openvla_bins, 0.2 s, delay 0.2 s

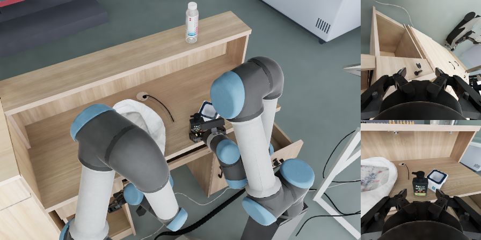R 95 39 1397, -25 -26 93, 95 -23 19, 85. L -285 334 1329, -80 39 46, -32 38 -87, 85. Camera 1202, 0 -65 -76

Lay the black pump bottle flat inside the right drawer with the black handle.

124 126 137 128 131 131 254 128 128 128 128 128 128 255
